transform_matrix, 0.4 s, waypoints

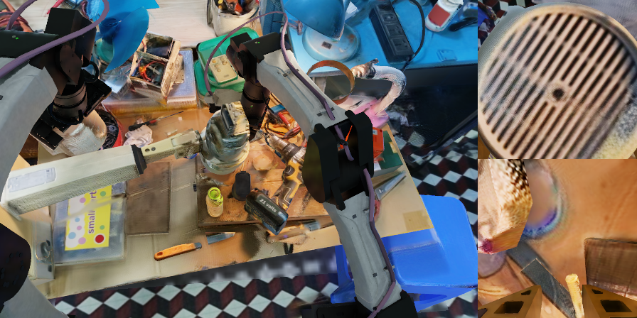R 430 -64 23, -17 17 -97, 91 -36 -22, 28. L 407 275 162, 22 33 -92, 81 -58 -1, 94. Camera 53 4 734, 40 -7 -92, -7 -100 4
right matrix: 0.391 0.905 -0.167 0.430 0.916 -0.365 0.166 -0.064 0.089 -0.218 -0.972 0.023; gripper: 0.028
left matrix: 0.542 0.812 0.219 0.407 0.743 -0.584 0.327 0.275 0.393 -0.014 -0.919 0.162; gripper: 0.094

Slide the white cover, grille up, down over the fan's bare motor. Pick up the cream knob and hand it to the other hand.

right matrix: 0.394 0.899 -0.192 0.425 0.916 -0.367 0.163 -0.065 0.076 -0.240 -0.968 0.022; gripper: 0.027
left matrix: 0.543 0.811 0.217 0.413 0.746 -0.584 0.320 0.280 0.387 -0.012 -0.922 0.158; gripper: 0.075
